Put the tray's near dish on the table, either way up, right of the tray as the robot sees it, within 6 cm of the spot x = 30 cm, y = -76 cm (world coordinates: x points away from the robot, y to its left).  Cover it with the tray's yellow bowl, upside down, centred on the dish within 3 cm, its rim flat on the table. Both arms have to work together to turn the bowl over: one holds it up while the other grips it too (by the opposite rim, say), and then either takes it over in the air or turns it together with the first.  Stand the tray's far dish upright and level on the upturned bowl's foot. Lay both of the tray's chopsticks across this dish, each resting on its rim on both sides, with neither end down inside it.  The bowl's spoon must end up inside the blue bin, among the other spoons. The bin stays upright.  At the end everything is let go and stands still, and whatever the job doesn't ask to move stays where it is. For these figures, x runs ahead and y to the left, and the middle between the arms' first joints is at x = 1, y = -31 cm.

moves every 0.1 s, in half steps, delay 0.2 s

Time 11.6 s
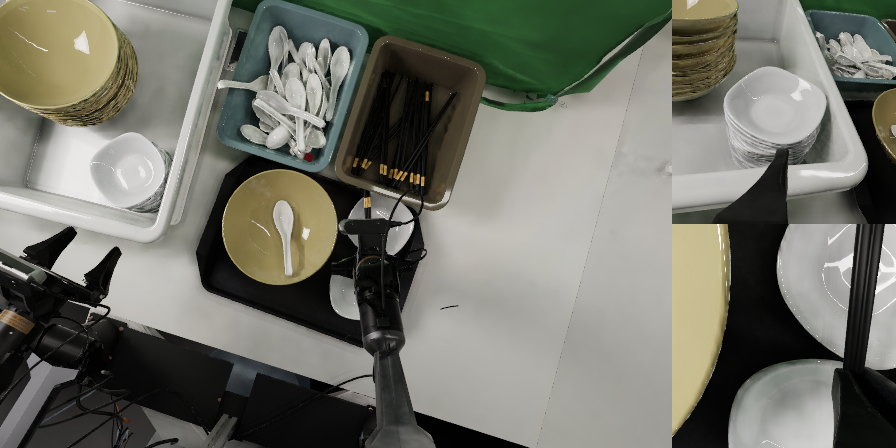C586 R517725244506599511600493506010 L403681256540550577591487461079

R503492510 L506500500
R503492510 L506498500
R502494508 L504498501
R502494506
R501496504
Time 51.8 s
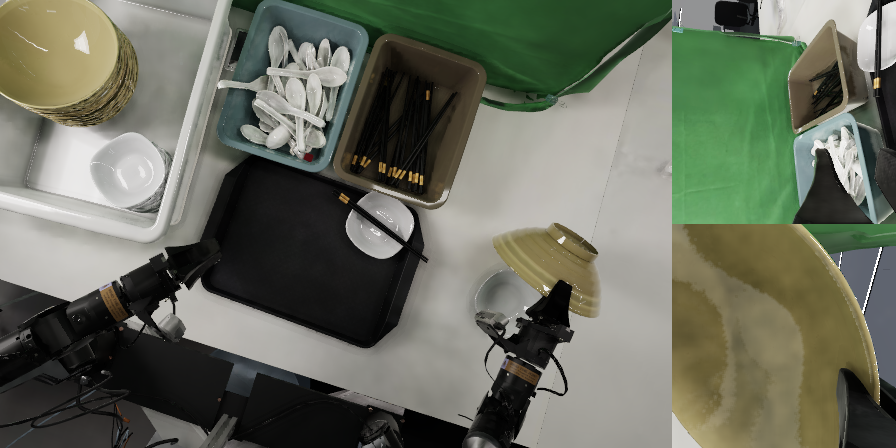C586 R595687235551503586501400503004 L456670251582532548481594470033

R495540464492506502500 L449518485479486498500
R488540456489506504514 L469514495487490500500
R481544454485504505500 L485510500492494502500
R479554452480504509500 L497506503
R479560454478504511495 L499502503
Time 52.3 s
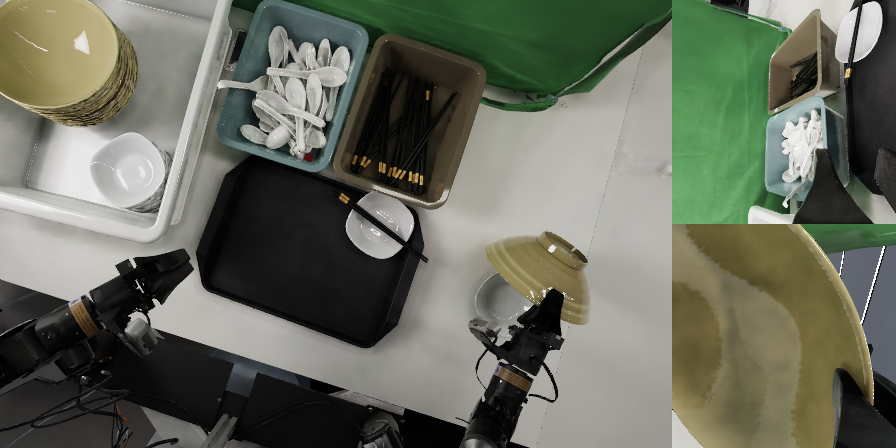C586 R593692231552504585501400504013 L445673248578538550485588456033

R484556461481504512495
R489552464481504512516 L501498504
R492548467481506512519 L501498504
R492548469481506512510 L501496504
R492552469479506513500 L501496502
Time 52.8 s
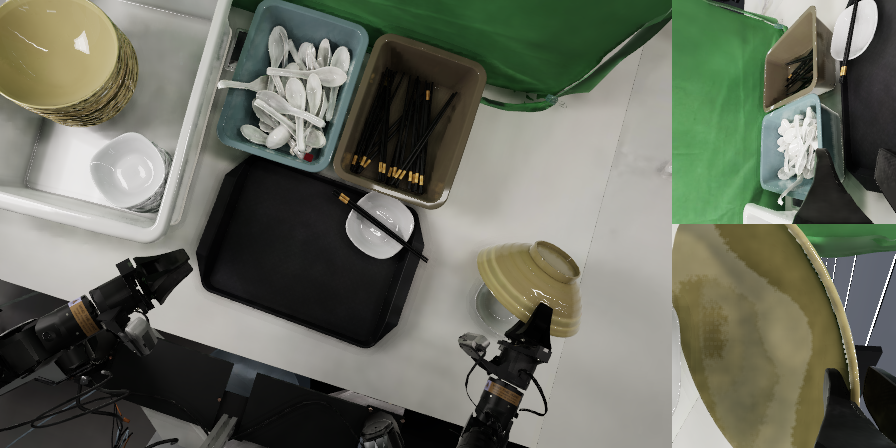C586 R589695225551509586503400509026 L444674248577539550484588454033

R493548471481506512500 L501496502
R493546471481506512514
R493546471481506512514
R496544474481508512507
R500542479484508509500
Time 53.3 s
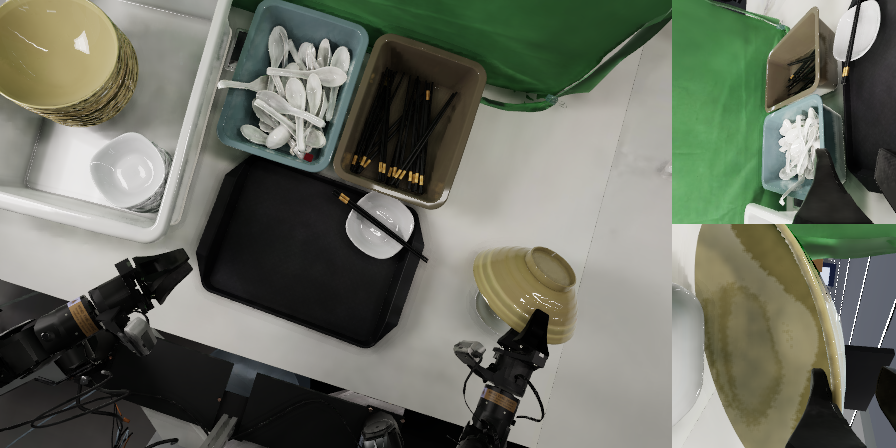C586 R587697222550515585506401515041 L444673248578539550485588455033

R503538482486508509500
R503536482488506508500
R503536482488506508500
R503534484487508506500
R502530487491506505500
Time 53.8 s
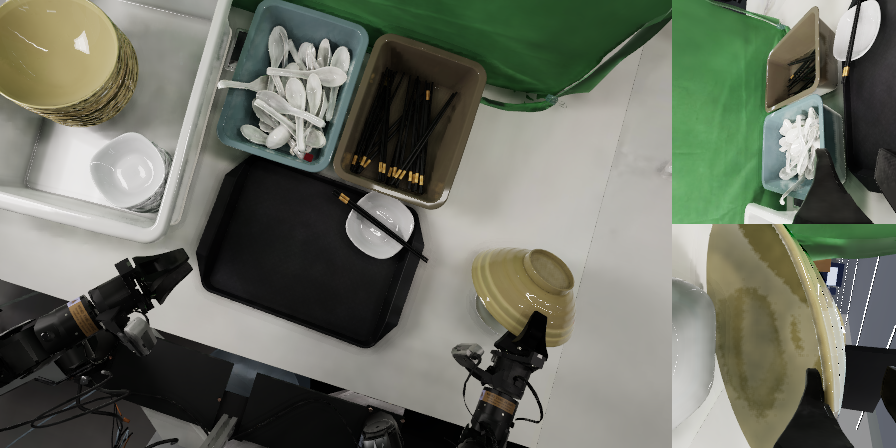C586 R587698221550519585508402517044 L444673248578539550485588455033

R501520491493504504500
R501508496
R503504497
hold
hold
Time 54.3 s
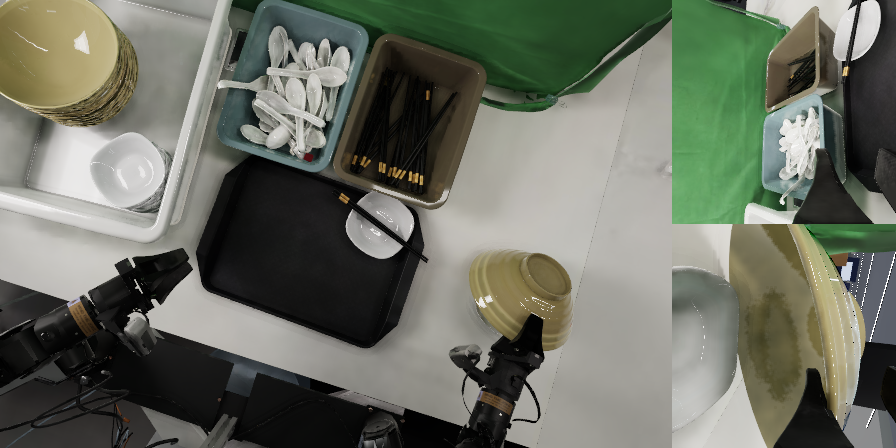C586 R587702219551525582511403522044 L444673248578539550485588455033

hold
R499504496498500501507
R495508491497500503507
R489516485491500505522
R483524480486500509519
R483528480484498509529
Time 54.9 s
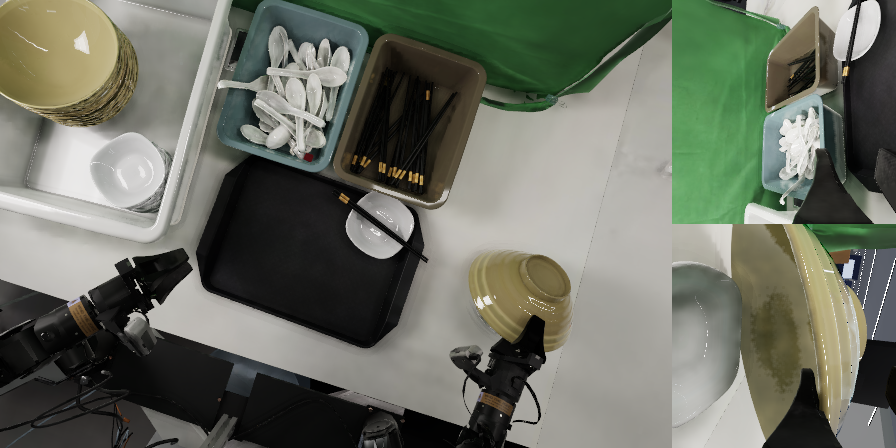C586 R587703218552526582512403523055 L444673248578539550485588455033

R484530484482498510520
R487534485482498510520
R487538485482500510511
R489546485484500509506
R486552483484500509500
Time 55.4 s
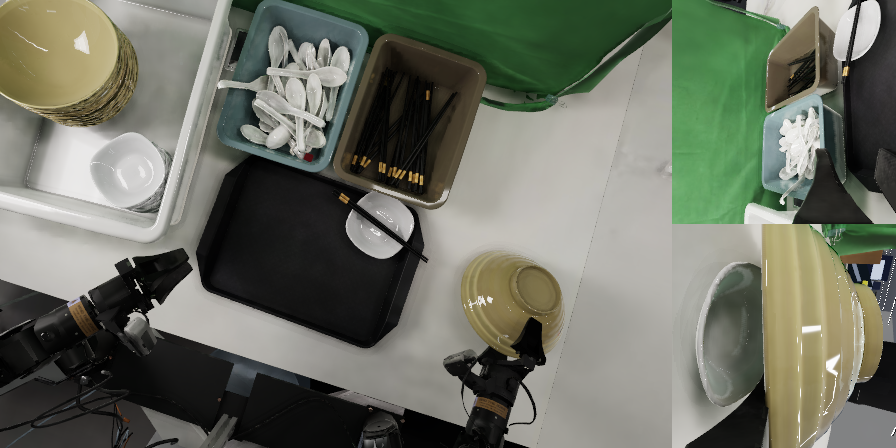C586 R584709214549538578518408534096 L444673248578539550485588455033

R487558485484498509500
R489562485483498507500
R492558488485498507500
R494552489487500506500
R494540489492500502500
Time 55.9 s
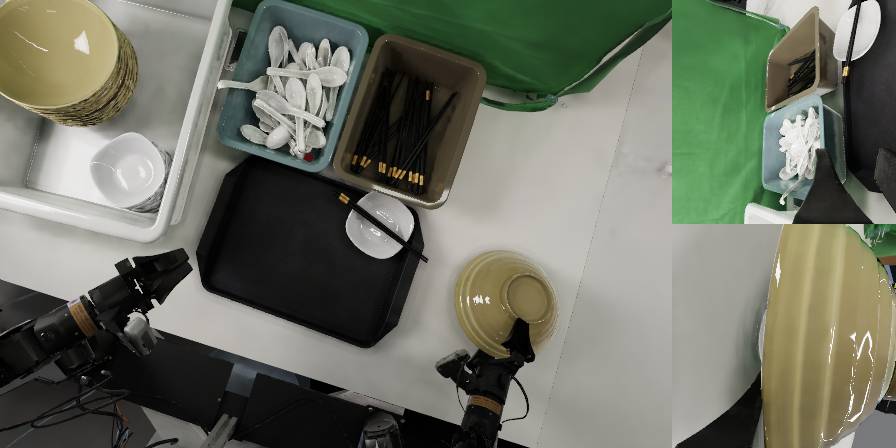C586 R582719211546549574524413543099 L444673248578539550485588455033

R492534488
R487522485
R484514482
R480506477
R479500479
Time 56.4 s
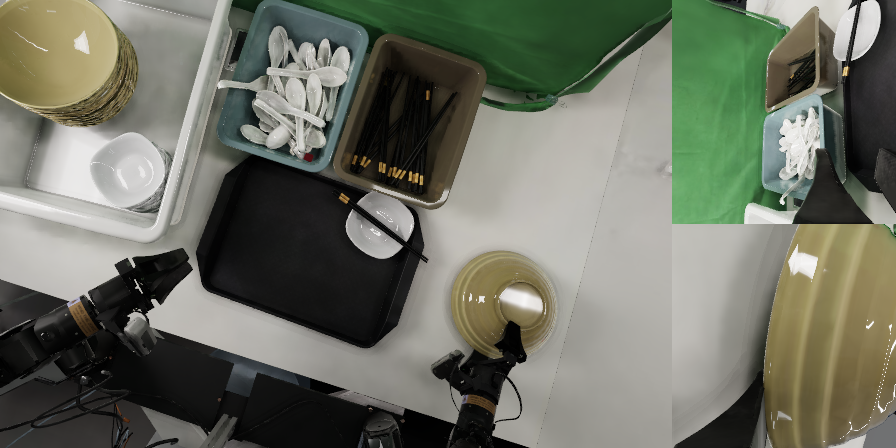C586 R581727207546554570526416547100 L444673248578539550485588455033

R476494483502494499500
R476490483501492497500
R478478484501494497500
R477470486502494499500
R474462498501494504500
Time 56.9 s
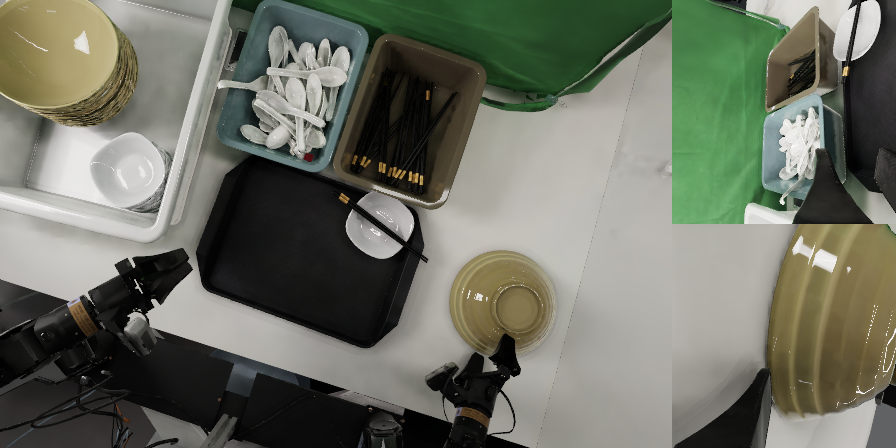C586 R579727201547554569527416547100 L444673248578539550485588455033

R471458509498494507500
R467466536495494510491
R464482558490496514491
R469494556490498514495
R471496555492502513480
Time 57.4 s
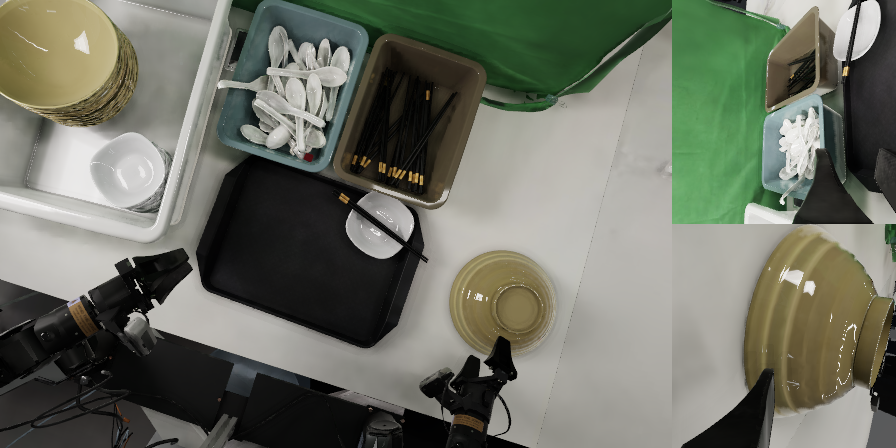C586 R573720203543556571528417549094 L444673248578539550485588455033

R469492560493504511480
R463492570495504510490
R478492551496506508500
R475488548497506505482
R466486553497506503482
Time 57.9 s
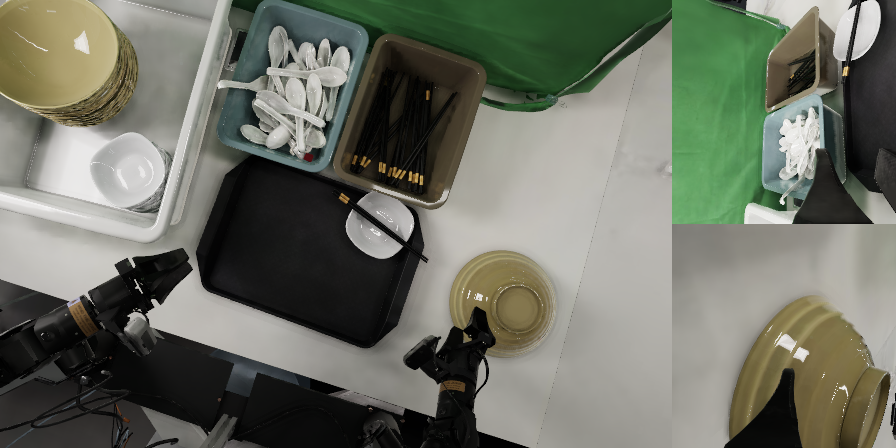C586 R564719217535564568534423555072 L444673248578539550485588455033

R453486563497504503491
R469488548499506503500
R465490542499506503485
R454490546498506501485
R442488554498504501492
